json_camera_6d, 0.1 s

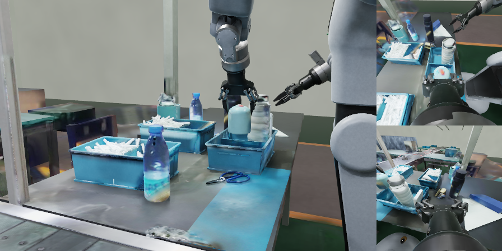R 344 -89 1359, -80 54 27, 17 -22 96, 102. L 158 -41 1045, 18 69 70, 95 6 -30, 70. Camera 352, 0 -98 -20
{"right": {"position": [0.344, -0.089, 1.359], "rotation": [-0.575, -0.813, -0.088, 0.169, -0.223, 0.960], "gripper": 0.102}, "left": {"position": [0.158, -0.041, 1.045], "rotation": [0.251, -0.718, 0.649, 0.951, 0.058, -0.304], "gripper": 0.070}}

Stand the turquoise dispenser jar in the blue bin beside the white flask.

{"right": {"position": [0.344, -0.089, 1.359], "rotation": [-0.575, -0.813, -0.088, 0.169, -0.223, 0.960], "gripper": 0.102}, "left": {"position": [0.166, -0.042, 1.078], "rotation": [0.268, -0.717, 0.643, 0.946, 0.069, -0.317], "gripper": 0.029}}
